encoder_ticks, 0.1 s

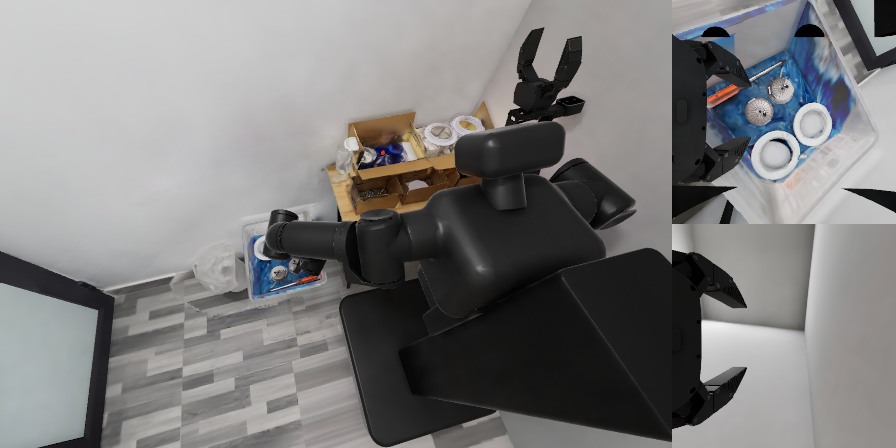R joints 3 -5 -7 -149 -90 -1 23, 328 -241 608, 28 11 95, 96 -11 -27, 108. L joints 127 128 54 -90 160 -43 27, 305 428 -281, 18 29 -94, 85 -53 0, 95. Camera -206 369 885, 49 -11 -86, -23 -97 0
2080,1996,1968,356,1029,2042,2313,108,3489,3500,2666,1026,3865,1562,2355,95

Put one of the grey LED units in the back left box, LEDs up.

2080,1996,1968,356,1029,2042,2313,108,3526,3544,2682,1133,3899,1613,2315,96
